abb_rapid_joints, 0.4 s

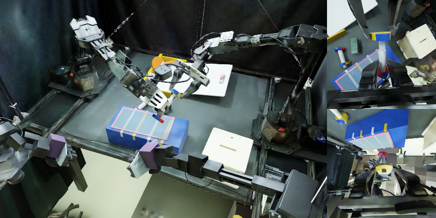R joints -9 -2 23 61 63 70, -119 -63 217, -74 36 -57, -34 -93 -14, 48. L joints -32 31 -28 36 82 -99, -178 -35 174, 45 -38 -81, -50 -85 13, 17. Camera -799 -279 800, 68 27 -68, 37 -93 0
T_ROB_R: MoveAbsJ [-9.1,-1.7,22.8,61.2,63.0,70.3], vmax, fine, tool0;
T_ROB_R: g_MoveTo 48.3;
T_ROB_L: MoveAbsJ [-32.1,30.6,-27.7,35.9,82.2,-98.8], vmax, fine, tool0;
T_ROB_L: g_MoveTo 16.6;

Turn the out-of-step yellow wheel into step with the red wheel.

T_ROB_R: MoveAbsJ [-7.5,-1.0,23.1,62.0,61.2,70.0], vmax, fine, tool0;
T_ROB_R: g_MoveTo 4.0;
T_ROB_L: g_MoveTo 0.0;
